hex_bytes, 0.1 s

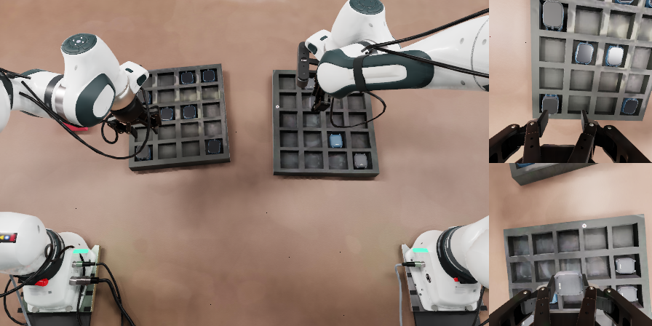R 196 896 518, -13 99 -7, 8 8 99, 45. L -293 900 425, 11 99 -7, 98 -9 17, 57. Camera 1028, -1 94 34, 100 1 0

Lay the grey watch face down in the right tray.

7DB7E889C7E47C27E8F217B87AD89C7FA80080A5C6
